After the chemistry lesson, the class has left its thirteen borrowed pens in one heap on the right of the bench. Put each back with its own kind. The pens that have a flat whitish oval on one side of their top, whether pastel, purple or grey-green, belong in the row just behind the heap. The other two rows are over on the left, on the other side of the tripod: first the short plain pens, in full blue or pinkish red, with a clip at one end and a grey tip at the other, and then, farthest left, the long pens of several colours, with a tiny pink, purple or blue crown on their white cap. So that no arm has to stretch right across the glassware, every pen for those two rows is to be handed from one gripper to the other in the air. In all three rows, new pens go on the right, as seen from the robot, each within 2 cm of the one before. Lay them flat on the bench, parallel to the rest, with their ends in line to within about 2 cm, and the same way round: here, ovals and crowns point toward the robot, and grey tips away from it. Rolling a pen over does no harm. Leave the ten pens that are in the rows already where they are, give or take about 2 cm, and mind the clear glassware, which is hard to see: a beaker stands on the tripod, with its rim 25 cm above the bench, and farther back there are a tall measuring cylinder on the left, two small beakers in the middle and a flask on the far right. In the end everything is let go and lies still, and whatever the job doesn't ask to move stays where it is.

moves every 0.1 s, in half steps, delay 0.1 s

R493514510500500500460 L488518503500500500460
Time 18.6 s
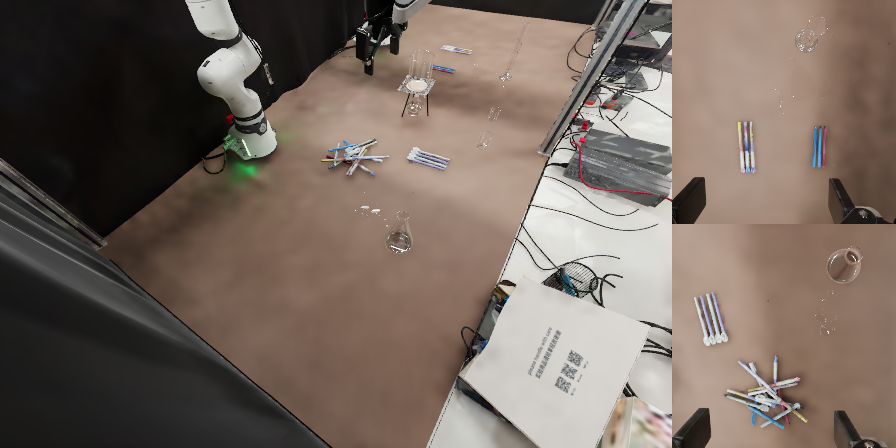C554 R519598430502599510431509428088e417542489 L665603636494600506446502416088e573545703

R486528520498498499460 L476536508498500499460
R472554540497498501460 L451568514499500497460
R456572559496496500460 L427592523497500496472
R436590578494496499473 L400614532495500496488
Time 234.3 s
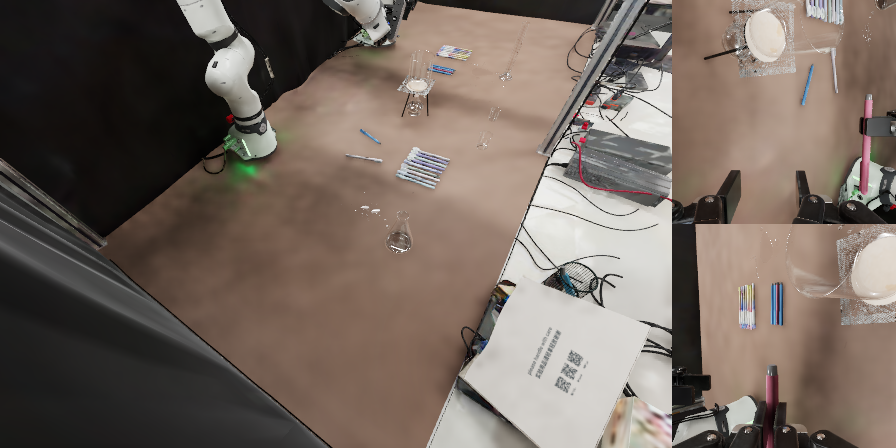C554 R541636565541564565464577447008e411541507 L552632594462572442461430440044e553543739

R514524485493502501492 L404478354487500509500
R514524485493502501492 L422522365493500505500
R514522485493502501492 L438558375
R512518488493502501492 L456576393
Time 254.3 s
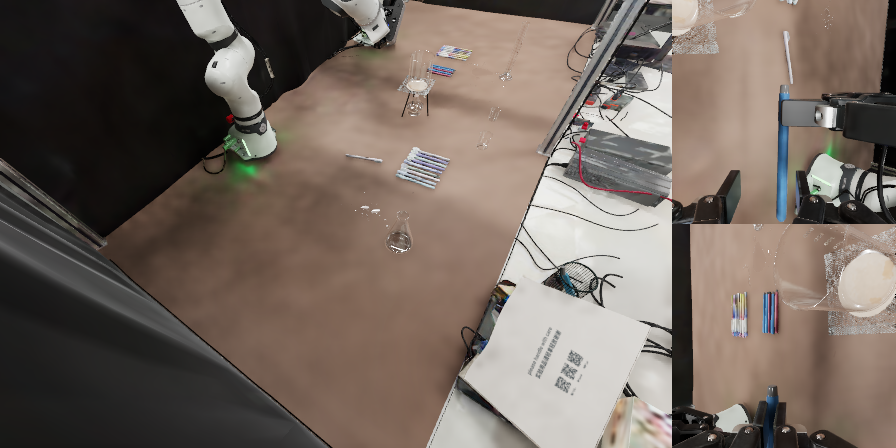C554 R541638561542566562464575444008e411541507 L533637571457567439464426443044e553541713

R510506507 L497520456495496497500
R508510502 L502508468495496497500
R505506498 L506500478495496497500
R502502496 L508496484495496497500
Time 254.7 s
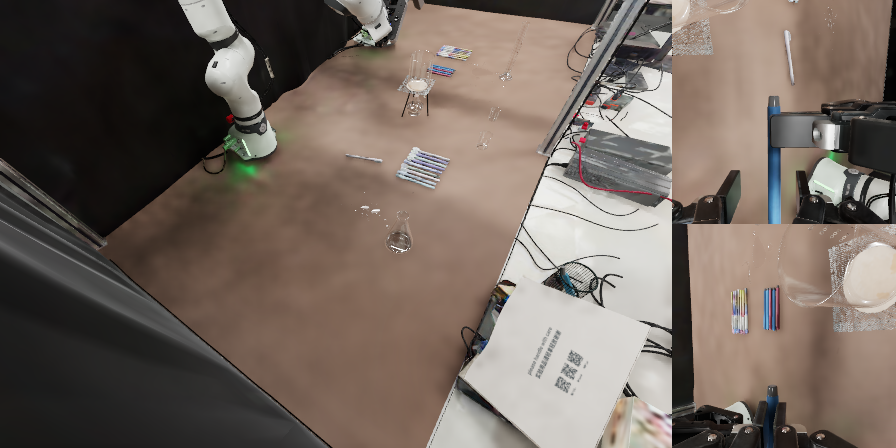C554 R542639563540567563463574445008e412541507 L532640568457567440464426443044e552541707

L507496486495496497500
R496496498 L506498487495496497500
R496496500 L505500489
R496496500 L504502491
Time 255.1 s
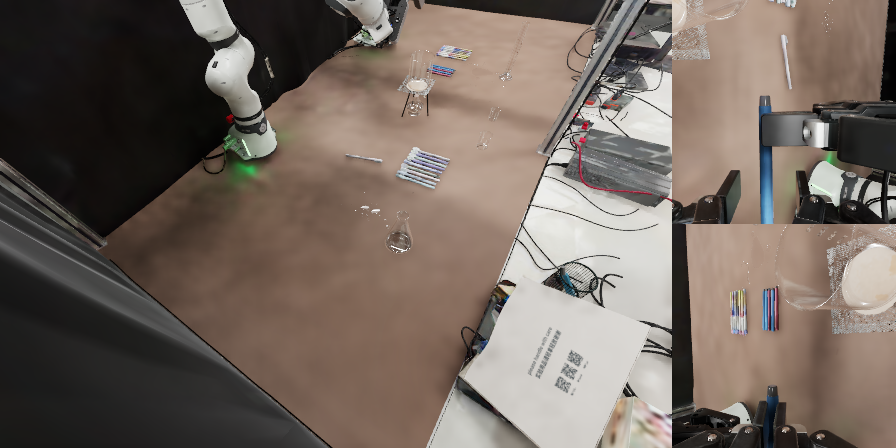C554 R542639563540567563463574445008e413541507 L533639567459566438464425444044e552541707

R496496498 L503504493
R497496496 L503502495
R497496496
R497496496
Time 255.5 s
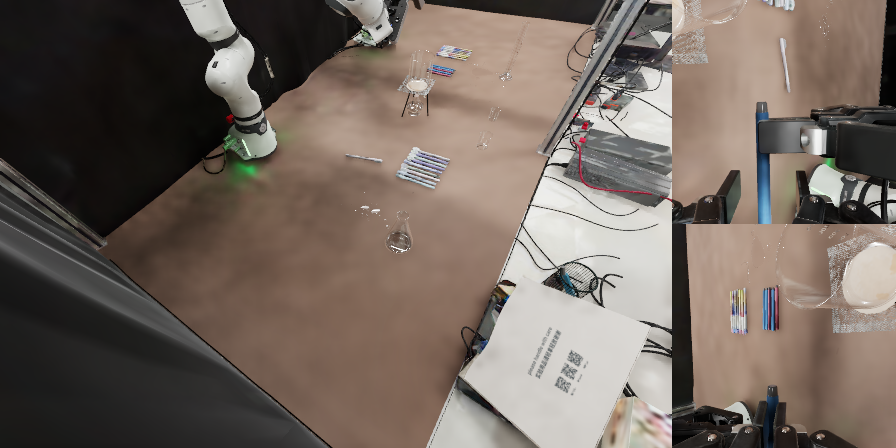C554 R542639563540567563463574445008e413541507 L533639566459566437464425444044e552541706

R496496498
R496496498
R496496498
R496498498
R496500498
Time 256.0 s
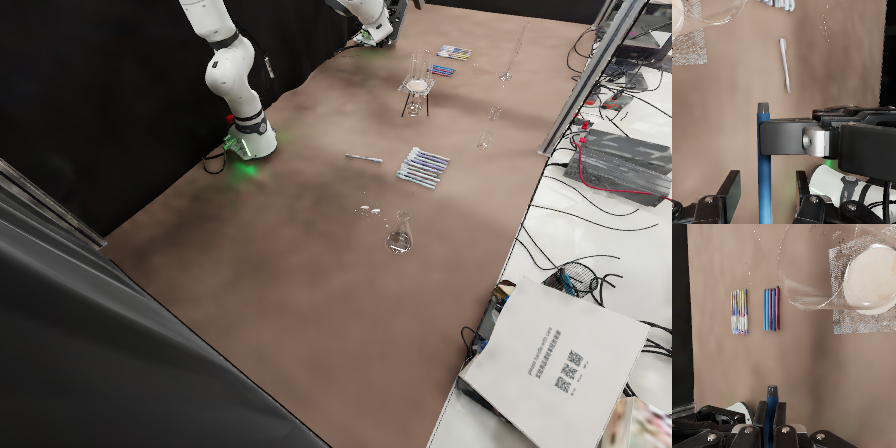C554 R542638563541567563463575445008e413541507 L533639566459566437464425444044e551541706

R496502498
R496504498
R496504498
R496504498
R496504498
R496504498
R496502498
hold
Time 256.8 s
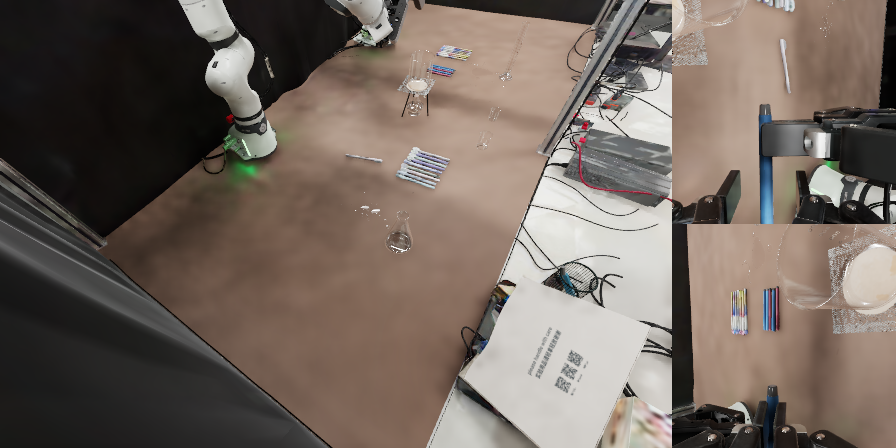C554 R542639563540567563463574444008e413541507 L533639566459566437464425444044e551541706

hold
hold
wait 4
L499500502502500501460
L499500502502500501460
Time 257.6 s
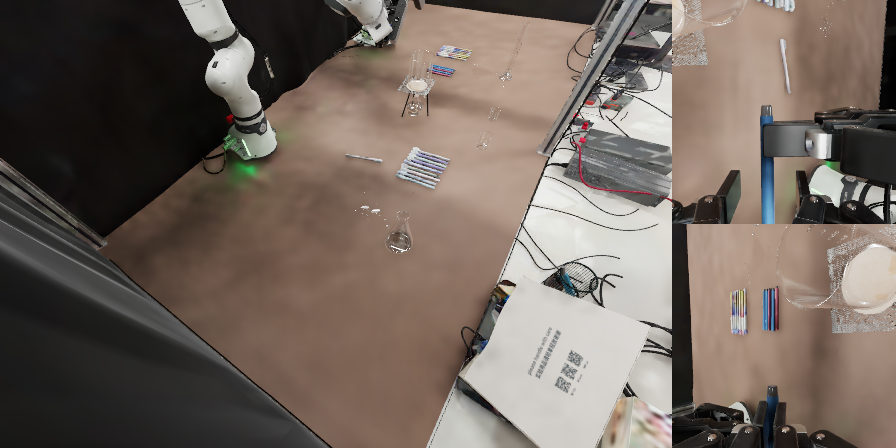C554 R542639562540567562463574444008e412541507 L533639566459566437464425444043e551541706

L499500502502500501460
L499500502502500501472
L499500502502500501488
L499498502500500500491
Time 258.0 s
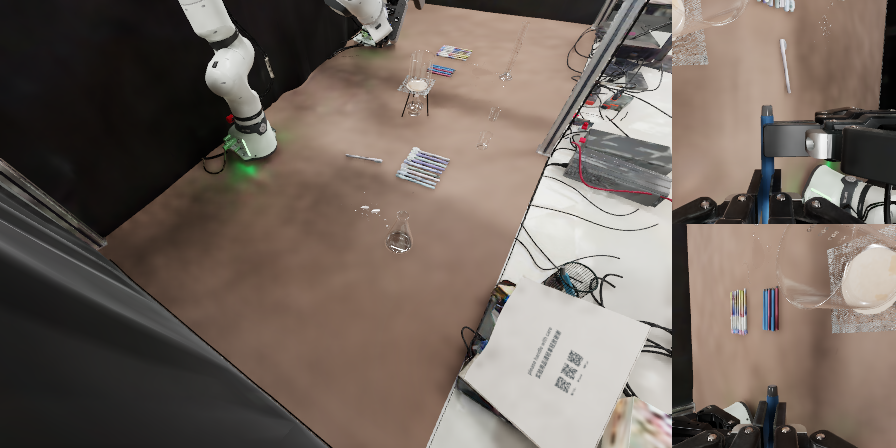C554 R542639562540567562463574444008e412541507 L533639566459566437464425444009e551541706

L499498502500500500491
L499498502500500500491
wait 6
R502500501502500501524
R502500501502500501524
R502500501502500501524
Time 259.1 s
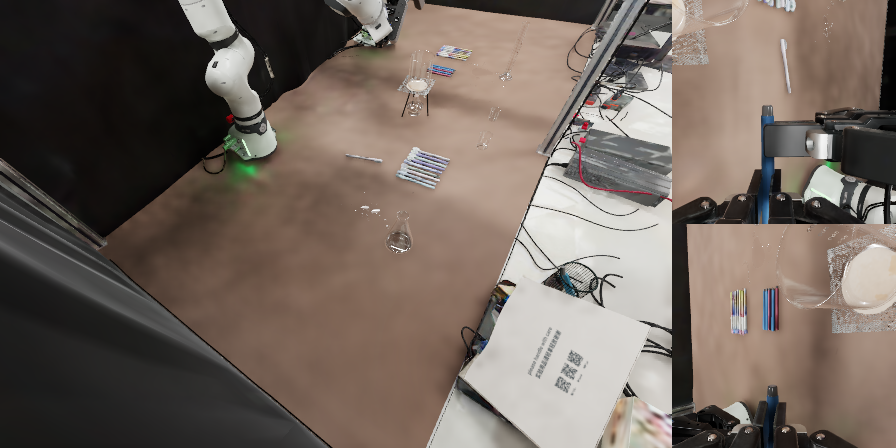C554 R542639563540567563463574444017e412541507 L533639566459566437464425444009e551541706

R503500499500500500514
L504502502
L504504502
L504506502
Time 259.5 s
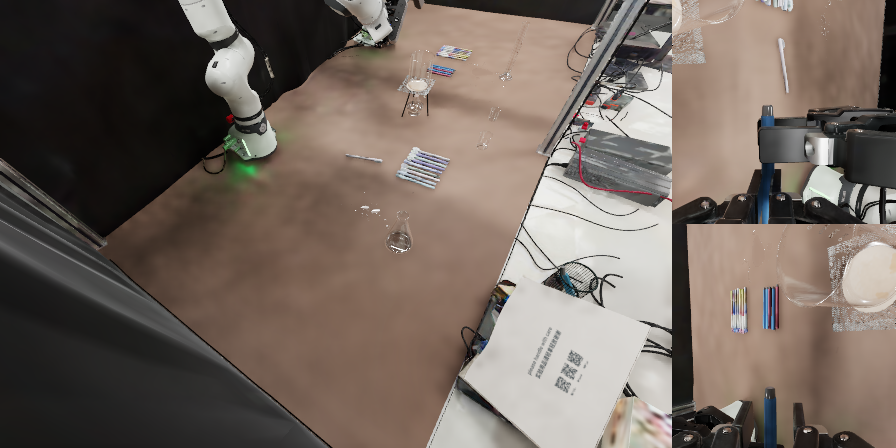C554 R542639562540567563463574444031e412541507 L533639566459566437464425444009e551541706

L503506504
L501506503
L502504501
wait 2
R493486488
R485474475
R471470449491490491500 L512498517
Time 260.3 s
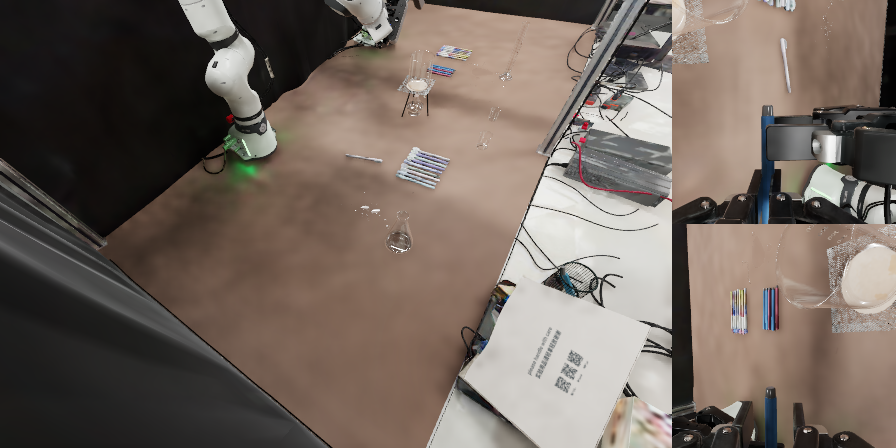C554 R542638562540566563463575445031e411541507 L533639566459566437464425444009e552541707

R456470426479480483500 L524496534
R447500412464462474494 L552508563506502496491
R445528412451448468494 L574518586510502494491
R448552415444436464494 L596542597520502490491
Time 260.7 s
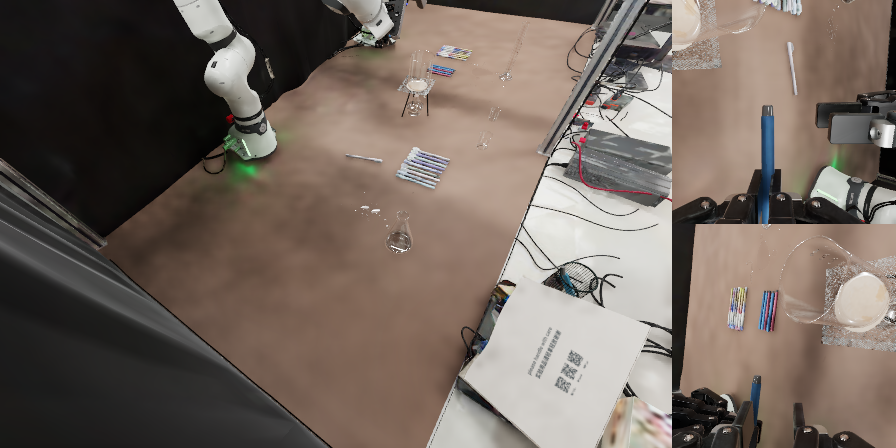C554 R538636551539571559482569430026e406541506 L539641571461569439462428442009e552541710

R454564420442430463500 L607562600527500486491
R460568421444426464500 L612578596533500482491
R462566422445424467500 L612586589535498481491
R465566421447422468500 L611590584535498481491
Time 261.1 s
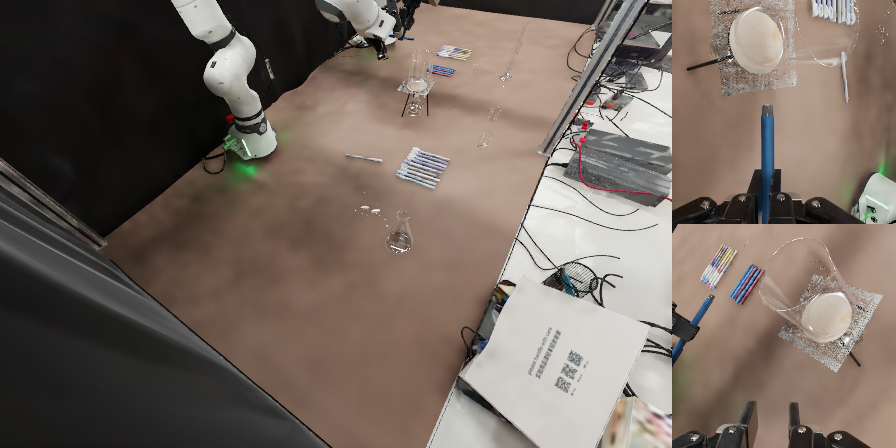C554 R532646539533580550524544414025e404541506 L557653586468581451455442432009e554540715

R468568423448420471500 L612590580534498481491
R470570424449418473500 L614594577535498479491
R473574423449416476500 L616600573536498480491
R476576424452414479500 L618604569538498481491
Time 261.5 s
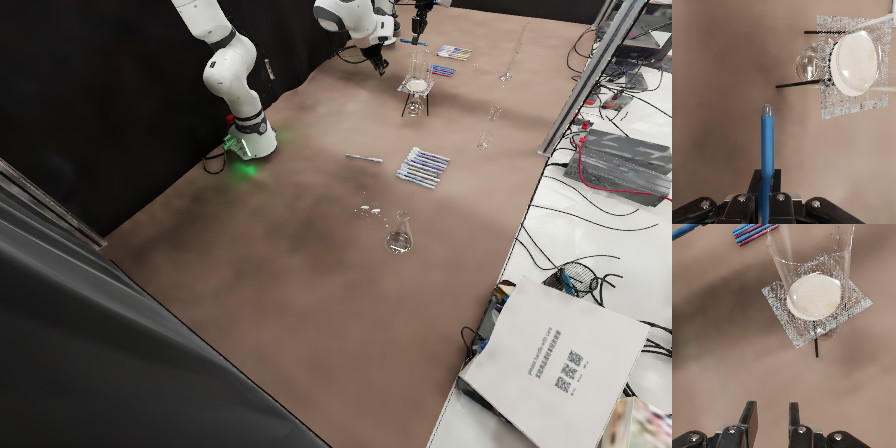C554 R527655527527588540564515424025e405541505 L575665600479592466450460423009e555541713

R479576423454414480500 L619608566539498479491
R482578422455412483500 L622610565539500479491
R484578422457412484500 L621610562539498479491
R484578422458410486500 L616610553535498481491
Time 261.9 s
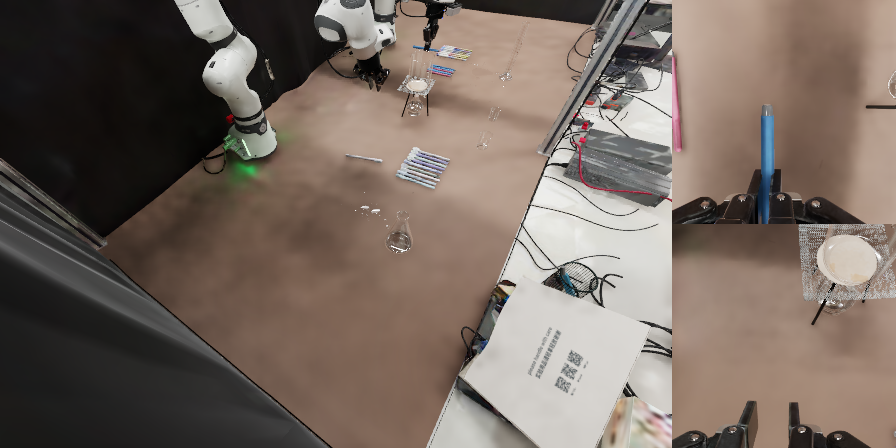C554 R522665515519594530591494460025e409541503 L592679614490598485446482418009e558542706

R484578422459408489500 L612612545531498482491
R484578422461406493500 L586618524522500486491
R485576424463406493500 L565622509516500490491
R485576424466406497500 L539608492510500494491
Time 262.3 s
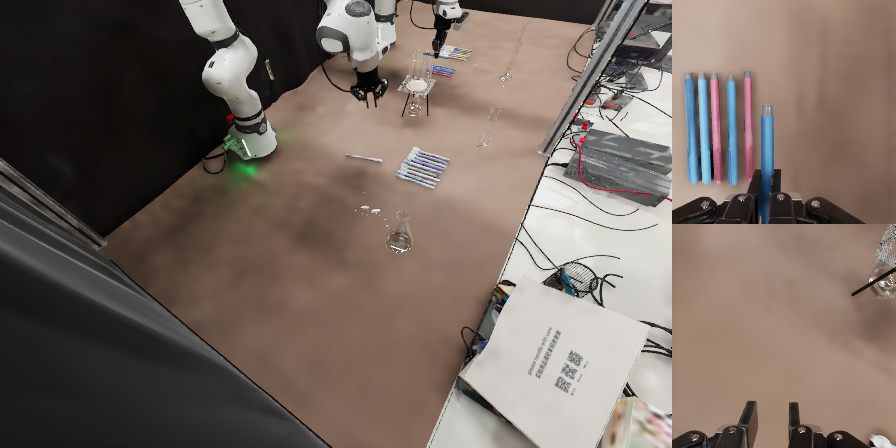C554 R517675503512598518599487509025e415541500 L605694623498600498446497416009e564545695

R485578424467404500500 L526592483507500495491
R485578424470404503500 L519562478
R487578425473404505500 L517536477
R488580428476404508500 L513518477
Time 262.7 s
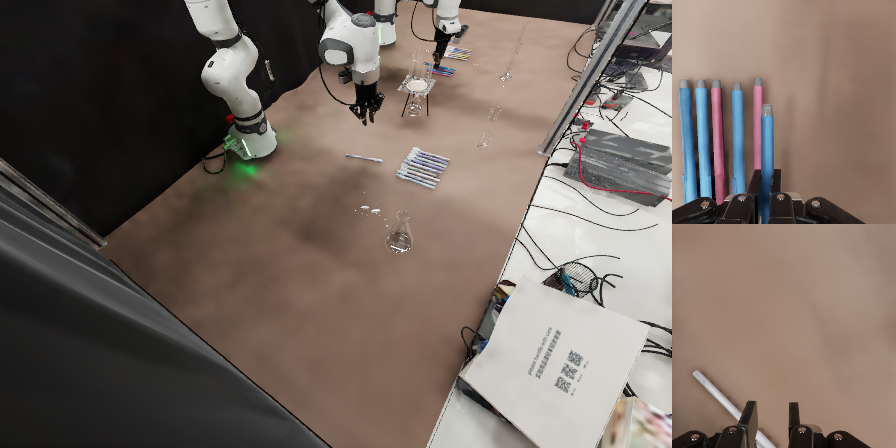C554 R513685490504600505582494557025e422543497 L607704623499600501446500416009e568549686

R490584429478406509500 L510510478
R495594440482420509500 L509508480
R501604452487434509500 L508508484
R509596471493456505500 L507510486
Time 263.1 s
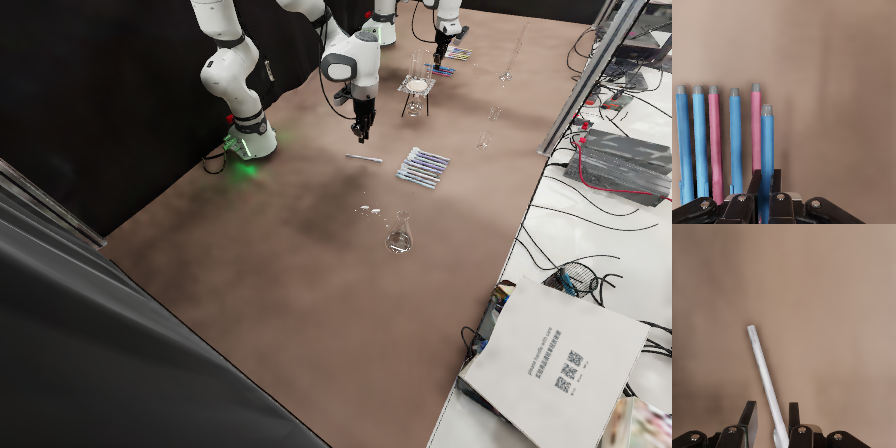C554 R508696479497600495551506586025e431545493 L608704622499600501446500416009e569549685

R518584486496474503500 L503512488
R523556498500486500500 L502510492
R524534500499492497500e536520480 L500508496
R523516502500494496500
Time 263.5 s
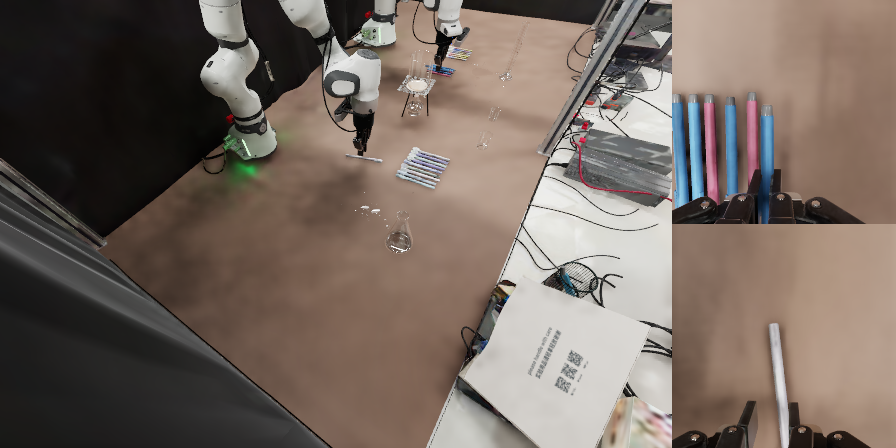C554 R508706477495600493541508591025e438549490 L609706621500600501446501416009e569550683

R521508503
R519506507 L499494502
R520508509 L499494502
R515508510 L499494502
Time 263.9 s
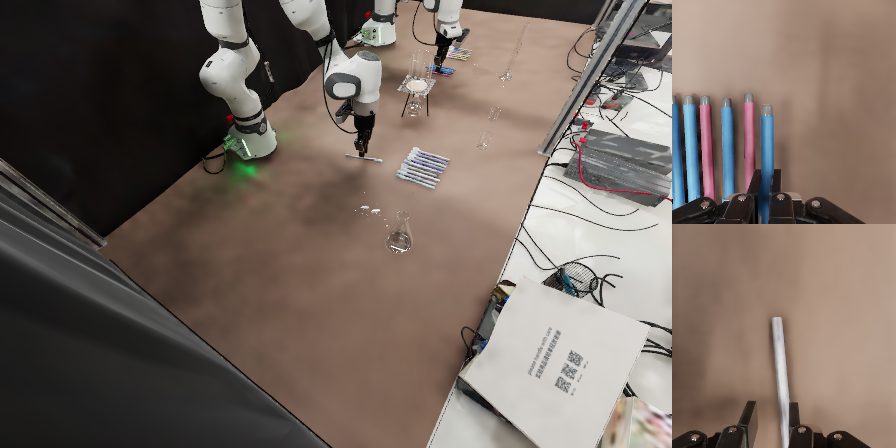C554 R509706477496600493540508591025e439550489 L609706620500600501446501416009e570551682

R512508508 L499494502
R505508503 L499494502
R503506499 L499494502
L499494502
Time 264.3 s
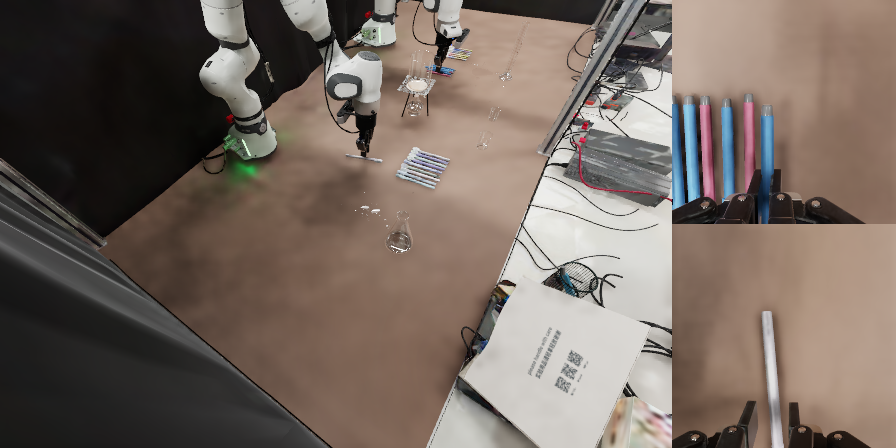C554 R510707478497600493540507591025e441550488 L609706620500600501446501416009e570551682

L499494502
L499494502
L499494502
L499494502
L498496504
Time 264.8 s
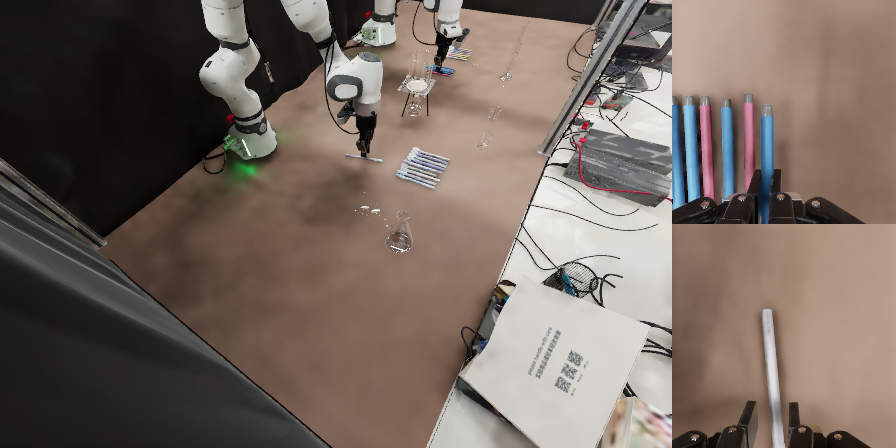C554 R510707477497600493541507591025e441551488 L609706620500600501446501416009e570551682

L498498504
L497500505
L497500507
L497500507
L497500505
L497500505
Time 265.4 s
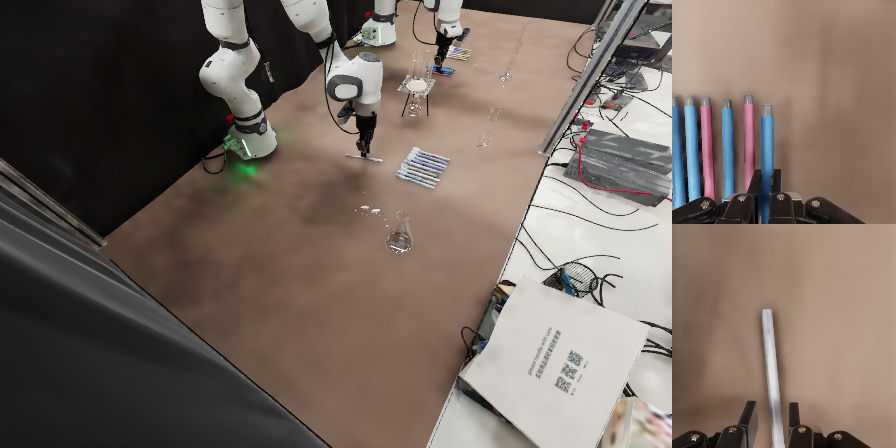C554 R510707477497600493541507591025e441551488 L609706620500600501446501416009e569550683

L496500503
hold
hold
hold
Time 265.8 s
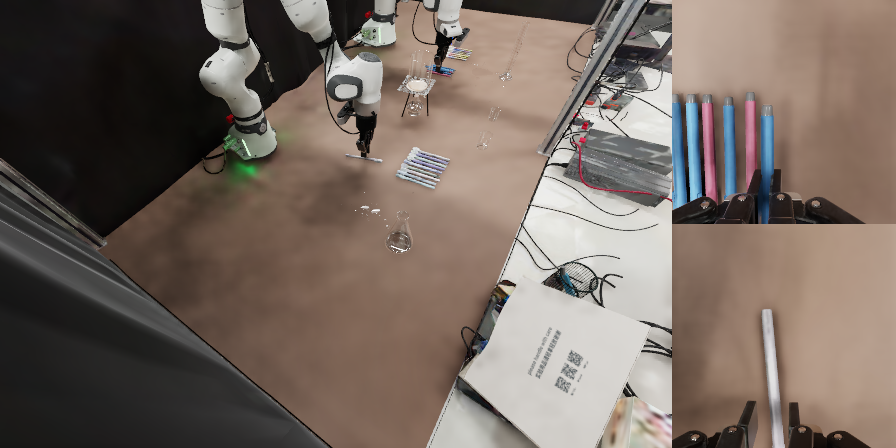C554 R510707477497600493541507591025e441551488 L608706621500600501446501416009e569550683

hold
R499500502500494500500
R500504500500488500500
R498508499500486500500
R498512499500486500500
R498518499502488501500
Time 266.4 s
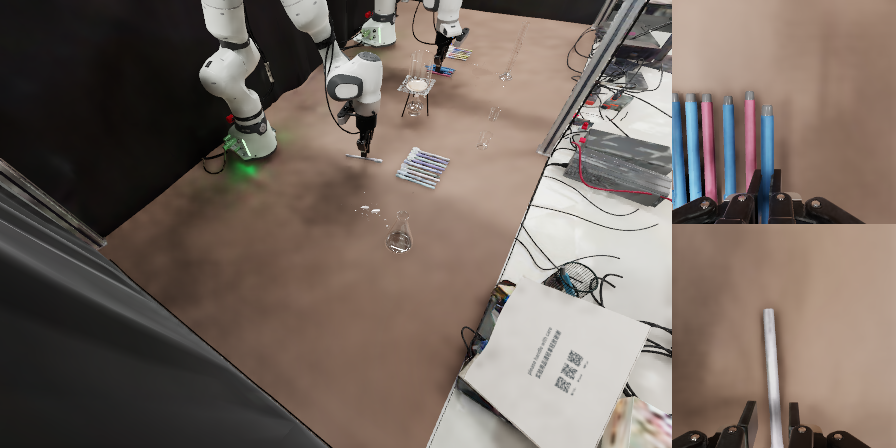C554 R511707477497600492537508592025e441551488 L608706621500600501446501416009e569550683

R496522498502490501500e514512476
R496526498502492501500e515514469 L504504497
R496528498 L507510495
R498526499 L507514495
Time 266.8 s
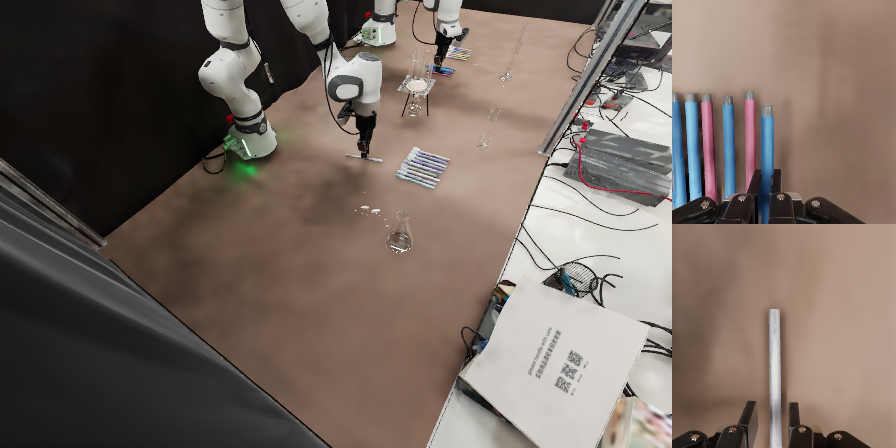C554 R510708477497600491533509594025e441551487 L608706621500600501446501416009e569550683

R502524501 L507520495
R503520504 L507524495
R503518504 L507526495
R504516502 L507528495
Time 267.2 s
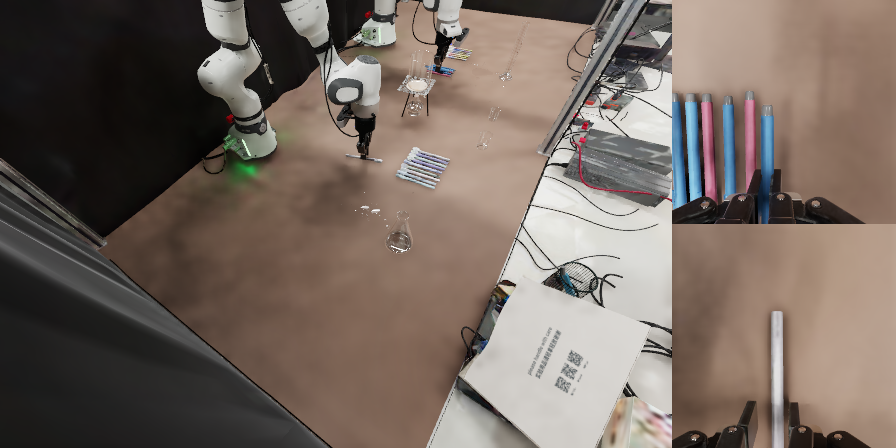C554 R510710477497600492533509594025e442552485 L608706621500600501446501416009e569550683

R504516502e510512474 L507530495
R504516502e509512471 L507530495
R504516502 L508530493
R504514500 L509528491
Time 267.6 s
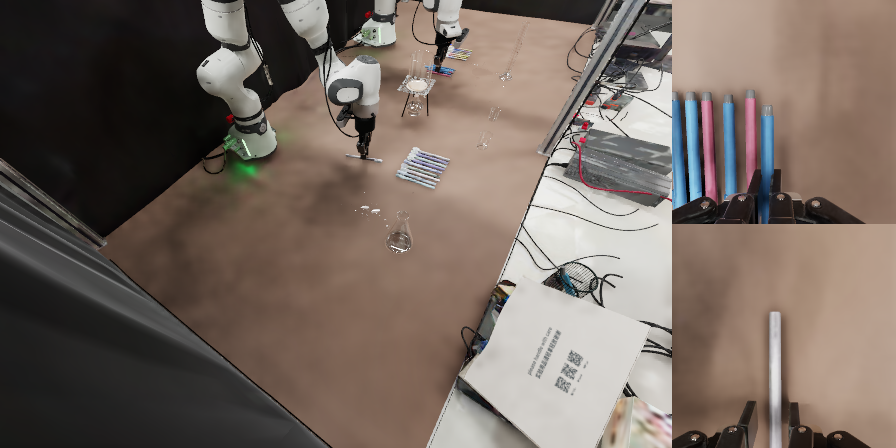C554 R509711477498600492533509594025e442552483 L608706621500600501446501416009e569551682

R506510501 L509526491
R508504502502500501474 L510526489498500499514
R505500503500500500474 L510524489498500499508
R502498501500500500475 L509524491497500501508
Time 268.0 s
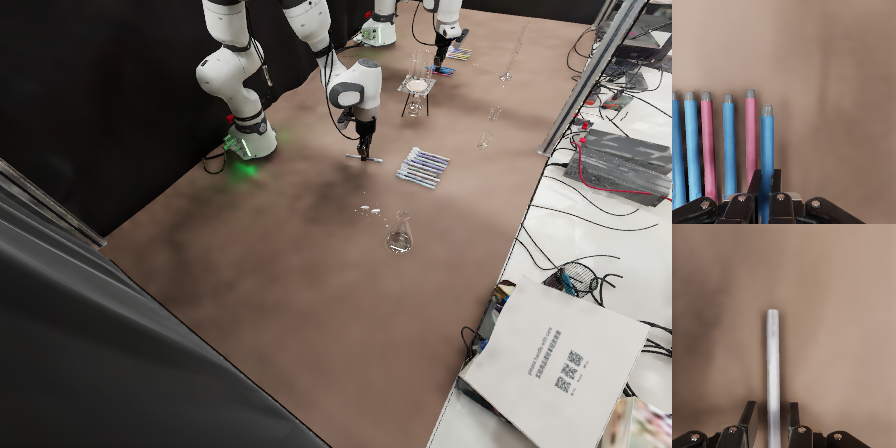C554 R510712477497600493534507594010e444553481 L608707621500600501446501416017e570551681

R498496499500500500490 L507518490
R496496498500500500491 L506510492
R495498497500500500491 L504502491
R495498497500500500491 L503496495
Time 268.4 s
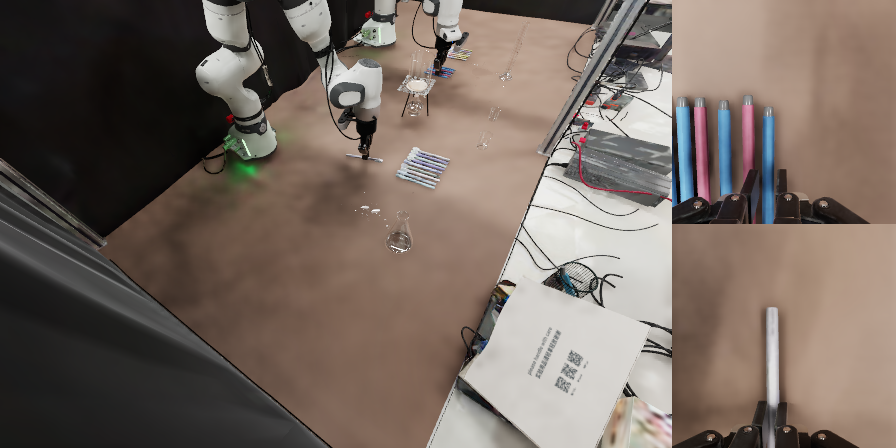C554 R511712477497600493534507594009e444554481 L609710620500600501447501415017e571553679

R496498500 L499494497
R496498500 L497494501
R496498500 L496496505
R496498500 L496496505
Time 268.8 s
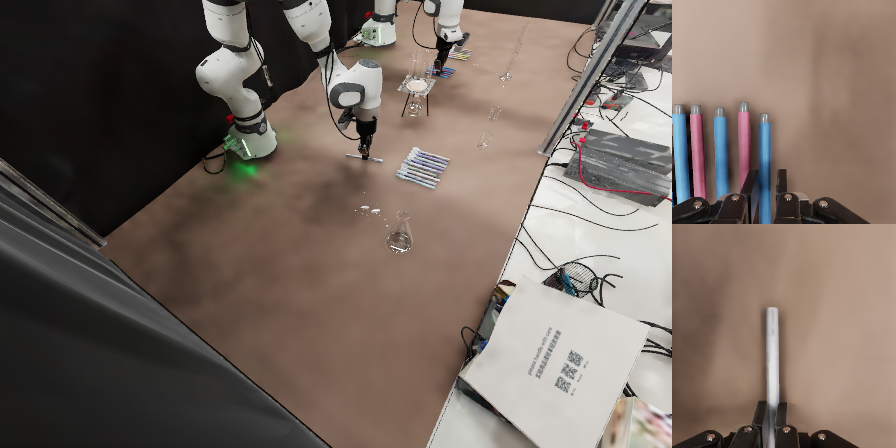C554 R511712477498600493534507594009e443553481 L610710620500600500446500416017e571553680

R496482500 L497478505
R496468500 L497460505
R497442496500508500491 L495426506
R497420492500516500491 L494394508
R502412486501540498491 L481372516
R505412480502560496491 L470364526
